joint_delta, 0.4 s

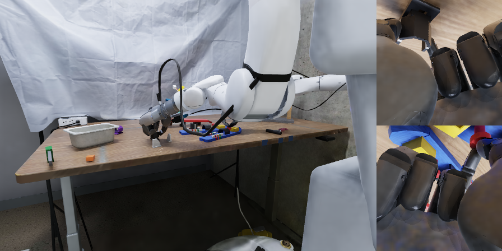R joints -49 -46 -34 -106 -35 11 23, 438 -17 41, -9 24 -97, -92 -40 -1, 0, tips -60 -161 214, -61 -166 213, -31 -144 124, -10 -148 122, 4 -150 111. L joints 68 5 17 -113 67 62 -10, 486 315 24, 41 -12 -90, 28 96 0, 34, tips -52 140 227, -51 185 228, -23 143 133, -3 147 129, 11 154 117. Camera -321 512 228, 90 -39 -20, -40 -92 0

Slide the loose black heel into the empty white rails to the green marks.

R500500499500501499503500t500500500i500500500 L503564532409568545373466t500500500i500500500
